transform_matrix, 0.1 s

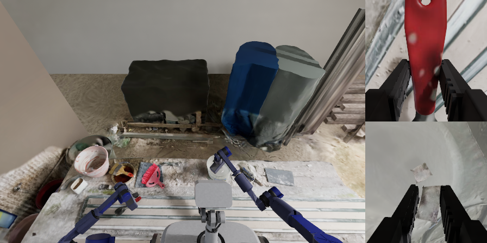R 628 -174 56, 26 -22 -94, 66 -67 34, 17. L 341 445 85, 3 -4 -100, -81 -59 0, 22. Camera -50 74 1318, 68 3 -74, 3 -100 -2
right matrix: 0.707 0.656 0.263 0.628 0.706 -0.673 -0.222 -0.174 0.031 0.342 -0.939 0.056; gripper: 0.017
left matrix: 0.592 -0.805 0.033 0.341 -0.804 -0.593 -0.042 0.445 0.054 -0.002 -0.999 0.085; gripper: 0.022

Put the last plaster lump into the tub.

right matrix: 0.707 0.657 0.262 0.628 0.706 -0.672 -0.222 -0.174 0.030 0.342 -0.939 0.054; gripper: 0.036
left matrix: 0.590 -0.806 0.032 0.341 -0.805 -0.591 -0.042 0.445 0.053 -0.001 -0.999 0.084; gripper: 0.000
